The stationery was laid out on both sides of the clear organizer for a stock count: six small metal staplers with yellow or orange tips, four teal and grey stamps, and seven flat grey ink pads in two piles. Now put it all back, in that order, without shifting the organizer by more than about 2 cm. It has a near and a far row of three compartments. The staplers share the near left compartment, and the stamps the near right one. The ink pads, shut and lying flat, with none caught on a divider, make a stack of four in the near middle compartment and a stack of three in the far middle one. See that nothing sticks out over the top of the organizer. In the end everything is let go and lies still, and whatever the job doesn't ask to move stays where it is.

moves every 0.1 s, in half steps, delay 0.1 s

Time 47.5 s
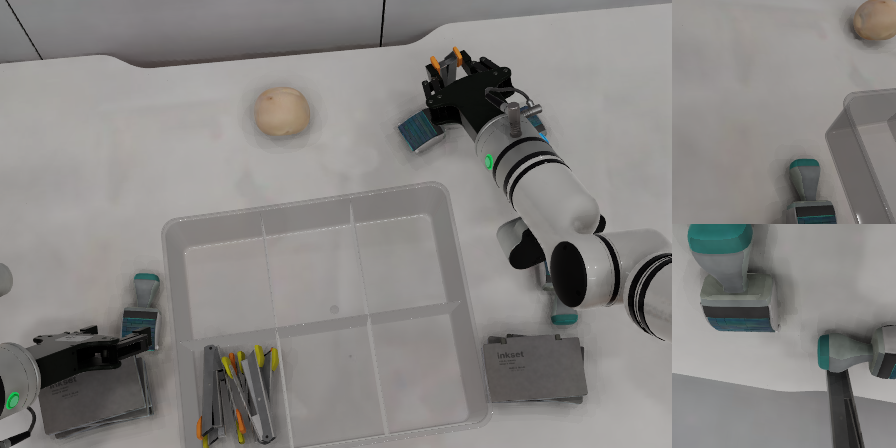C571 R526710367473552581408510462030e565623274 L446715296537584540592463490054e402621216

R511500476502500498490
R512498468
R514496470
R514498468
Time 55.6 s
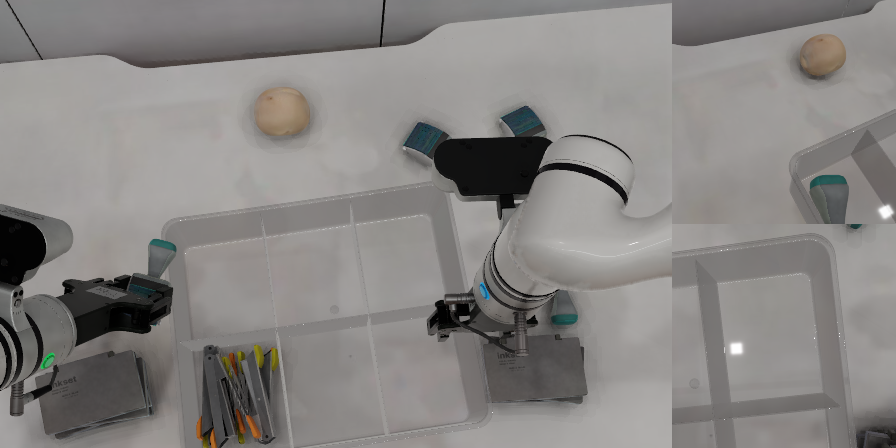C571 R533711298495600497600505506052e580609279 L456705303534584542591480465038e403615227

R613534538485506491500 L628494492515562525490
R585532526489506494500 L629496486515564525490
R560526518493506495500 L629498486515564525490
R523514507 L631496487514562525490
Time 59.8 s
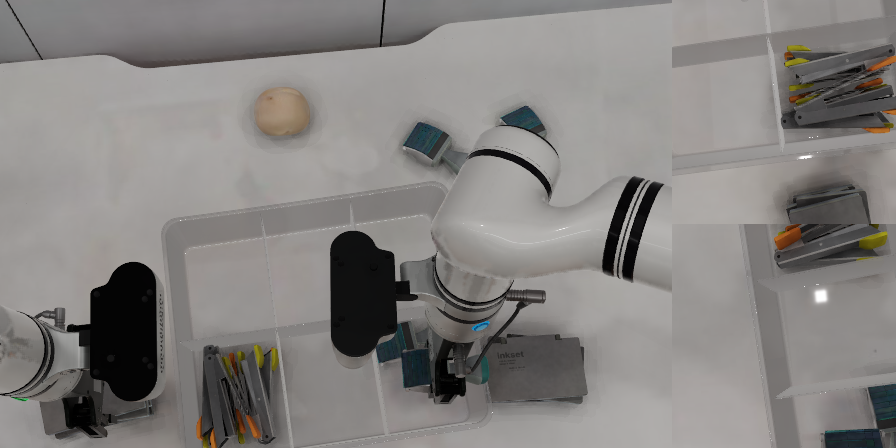C571 R520710286497598483493517598037e568611279 L441710283505600505507505400062e409597246

R489502494500486502490 L408508482492498509500
R494500497 L437504488495496507500
L474502495
L491502496
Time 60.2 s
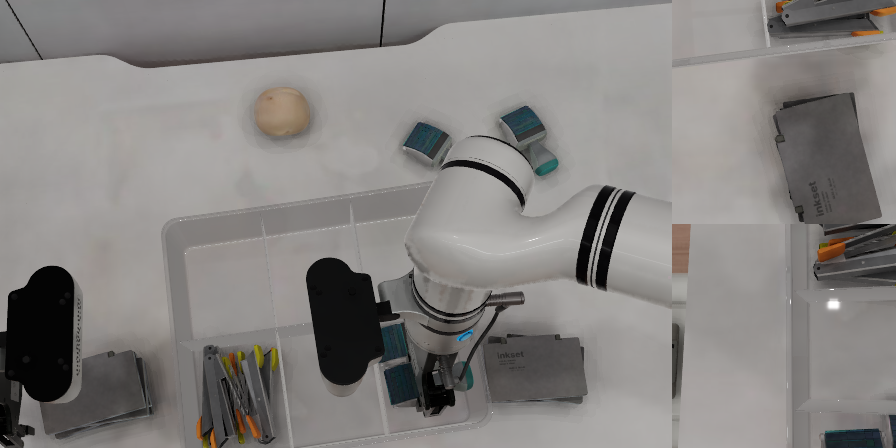C571 R517710284497598481482518597037e565612279 L425711281499600501508501400062e406596242

hold
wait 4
R500522498
R503544496
R503558494
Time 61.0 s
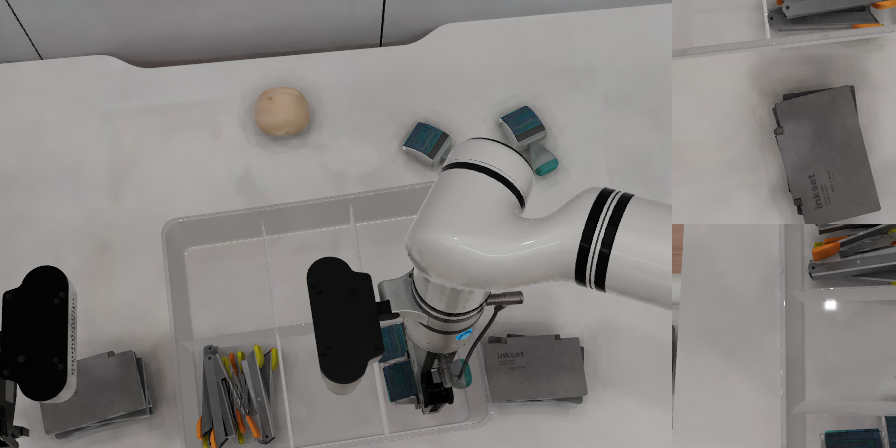C571 R517713284497598482483517597037e564613278 L424711280499600500509501400062e406596242

R499558494
R497552493
R497546493
R499532496
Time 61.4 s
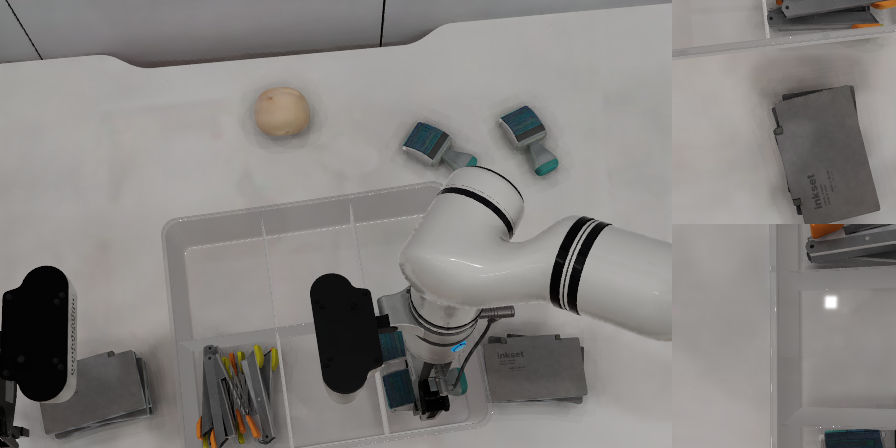C571 R517723284497598482483517597037e561619275 L424711280499600500509500400062e406596242

R501522496
R500510498498500500514
R502504498498500500509
R500500500500502500506
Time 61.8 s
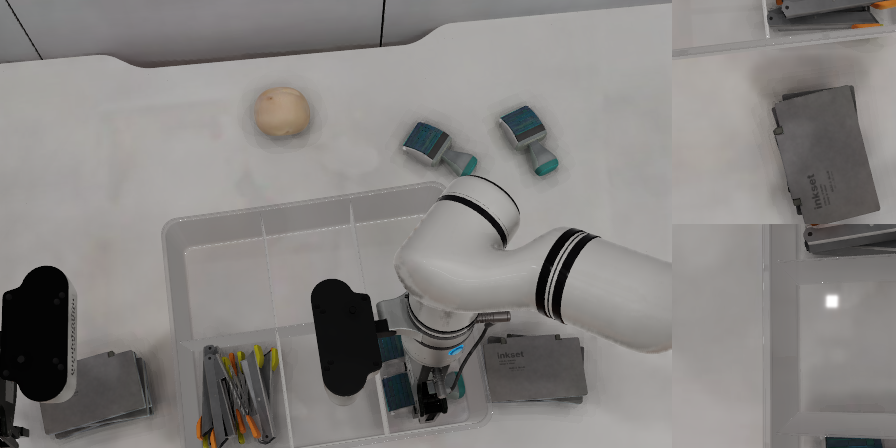C571 R518727284497598482483518597042e559621274 L424711280499600500509500400062e406596242

R500500502
R504474503
R505446505500502500500
R521434539507520505500
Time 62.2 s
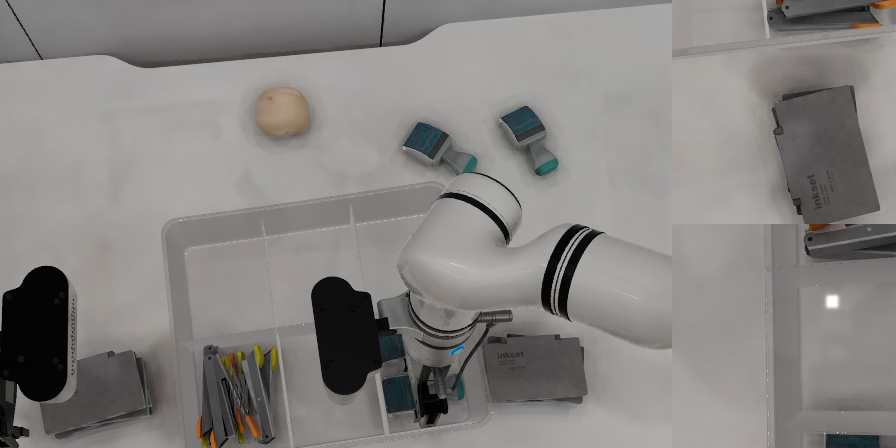C571 R518724284497598482484518597045e562619275 L424711280499600500509500400062e406596242

R535434570515536509500
R559446595520548510509
R563454604522554512508
R571474607522558512506
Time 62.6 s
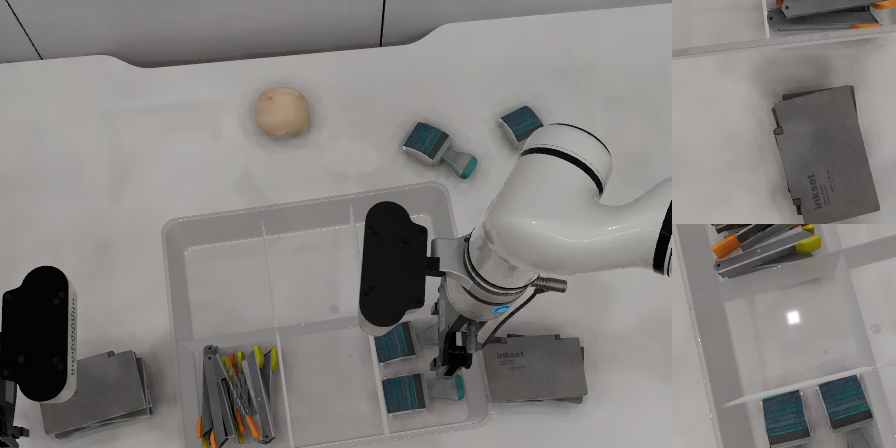C571 R524711297487599494511508599050e578612279 L424711280499600500509500400062e406596242

R569490607522560514500
R568510603520558514500
R566520600520558514500
R563524598520560514500
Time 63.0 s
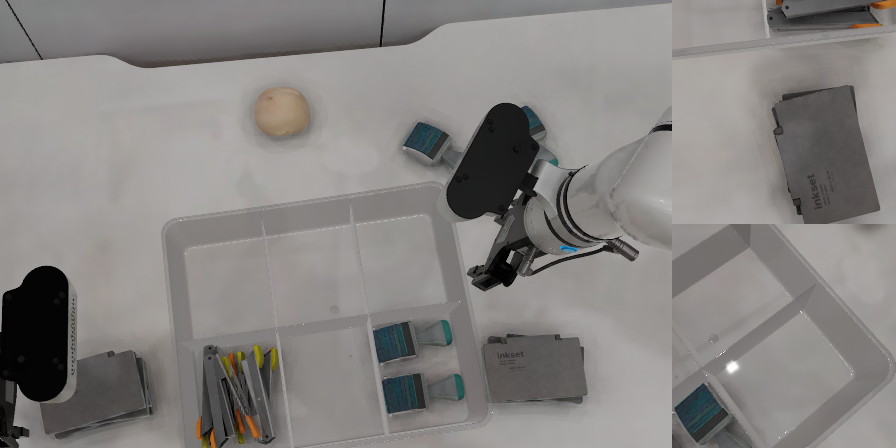C571 R537710319479596517551497586054e592611276 L424711280499600500509500400062e406596242

R561524597520558514500e519520485
R557522595520554512500
R556522592520552512500
R540518567515538509500
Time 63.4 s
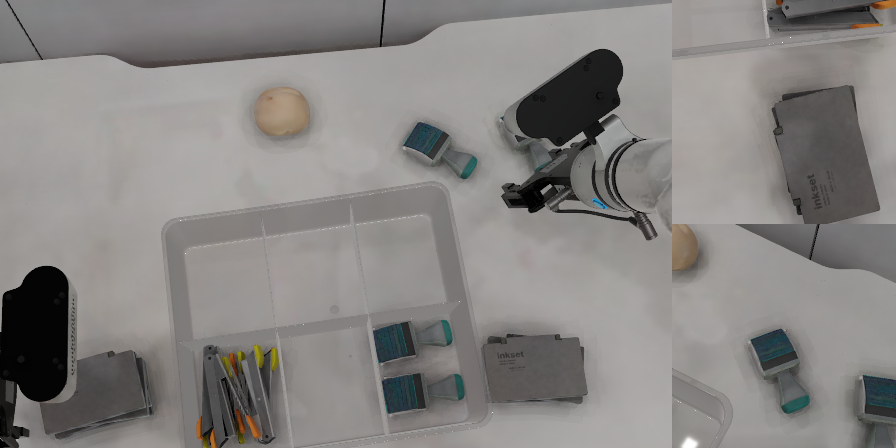C571 R549714340481590540583493555054e596615274 L424711280499600500509500400062e406596242

R530514545509526506500
R510506520504512503500
R503504505
hold
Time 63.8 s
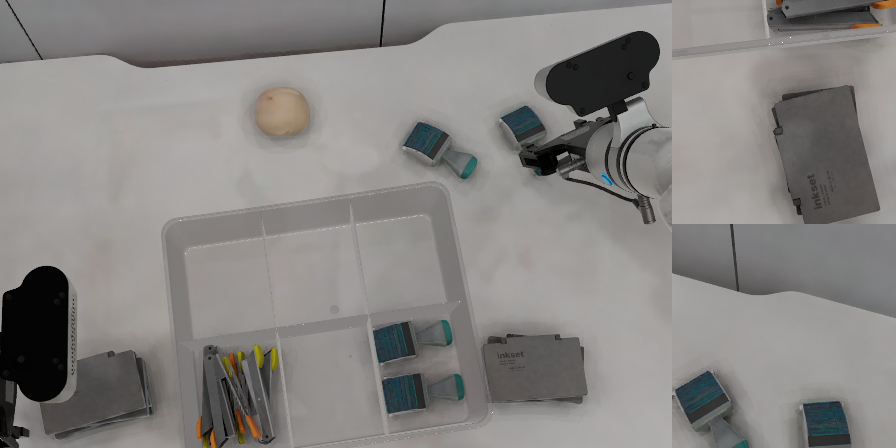C571 R554716348485587548591493541054e595619273 L424711280499600500509500400062e406596242

hold
hold
R489518514504498501500
R478534528508496500500
R473542525510498502500
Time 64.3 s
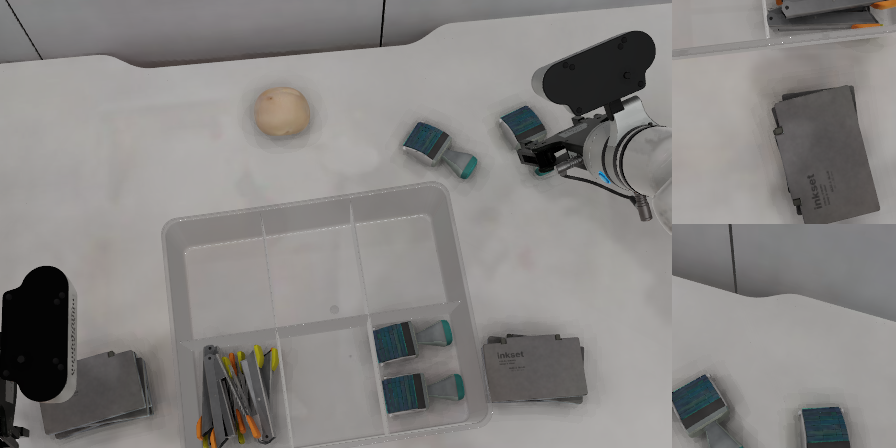C571 R554718351485586549591492542054e592620273 L424711280499600500509500400062e406596242

R474542519510500502500
R486534511508500502500
R489526504506498501500
R495522503504500501500
